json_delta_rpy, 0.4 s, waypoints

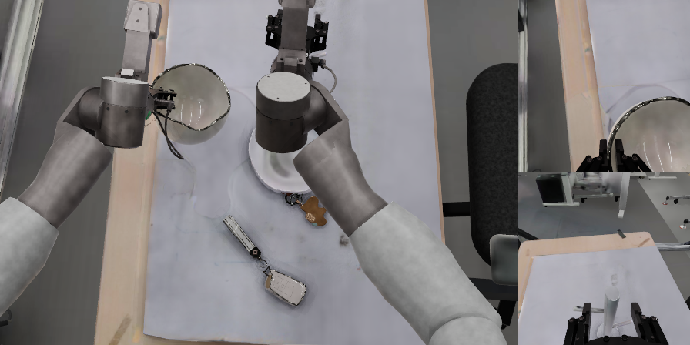R 704 -29 256, 85 -9 -52, -10 -99 0, 49. L 628 201 144, 52 -4 -85, -11 -99 -2, 9. Camera 114 18 1183, 34 1 -94, 2 -100 0

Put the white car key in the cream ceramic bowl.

{"right": {"position": {"x": -129.1, "y": -45.6, "z": -32.8}, "rotation": {"roll": -1.4, "pitch": 6.3, "yaw": 15.3}, "grip": 0.71}, "left": {"position": {"x": -30.8, "y": -143.0, "z": -16.3}, "rotation": {"roll": -0.5, "pitch": -0.1, "yaw": -0.1}, "grip": 0.00}}
